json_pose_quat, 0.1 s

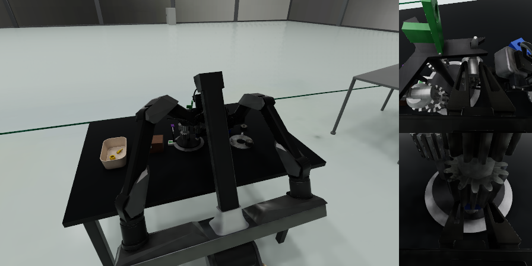R 434 -34 56, 19 93 -32, 98 -20 0, 22. L 415 -31 182, 89 -12 -44, -16 -99 -5, 14. Camera -512 246 680, 81 -25 -53, -29 -96 0
{"right": {"position": [0.434, -0.034, 0.056], "rotation": [0.371, -0.630, -0.511, -0.452], "gripper": 0.022}, "left": {"position": [0.415, -0.031, 0.182], "rotation": [0.022, 0.843, -0.081, 0.531], "gripper": 0.014}}

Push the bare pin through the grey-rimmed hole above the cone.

{"right": {"position": [0.432, -0.035, 0.054], "rotation": [0.372, -0.626, -0.515, -0.452], "gripper": 0.000}, "left": {"position": [0.414, -0.030, 0.185], "rotation": [0.028, 0.841, -0.069, 0.535], "gripper": 0.000}}
